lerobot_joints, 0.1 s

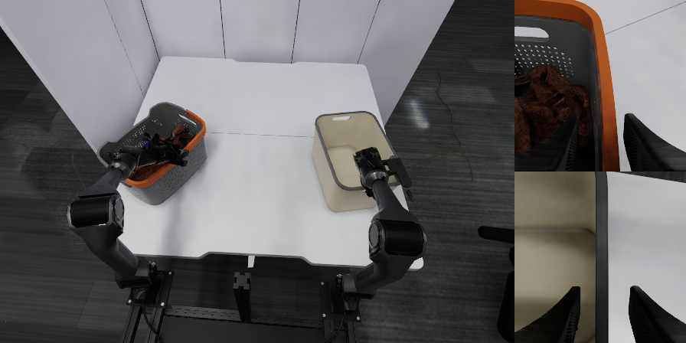R joints 1 91 -67 -29 67 89, 311 -414 189, 13 -42 -90, -98 -18 -6, 37. L joints 12 95 -60 -66 35 89, 437 265 194, 68 -41 -61, -52 -85 0, 34. Camera -190 -31 987, 57 2 -82, 5 -100 1
{"right_j1.pos": 0.9, "right_j2.pos": 91.1, "right_j3.pos": -67.1, "right_j4.pos": -28.8, "right_j5.pos": 67.1, "right_j6.pos": 89.5, "right_grip.pos": 37, "left_j1.pos": 12.0, "left_j2.pos": 95.5, "left_j3.pos": -60.0, "left_j4.pos": -65.9, "left_j5.pos": 34.8, "left_j6.pos": 89.2, "left_grip.pos": 34}

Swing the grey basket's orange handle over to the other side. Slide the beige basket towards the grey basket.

{"right_j1.pos": 0.0, "right_j2.pos": 92.4, "right_j3.pos": -67.0, "right_j4.pos": -27.5, "right_j5.pos": 66.0, "right_j6.pos": 88.1, "right_grip.pos": 36, "left_j1.pos": 11.1, "left_j2.pos": 96.5, "left_j3.pos": -59.0, "left_j4.pos": -67.6, "left_j5.pos": 33.9, "left_j6.pos": 91.0, "left_grip.pos": 34}
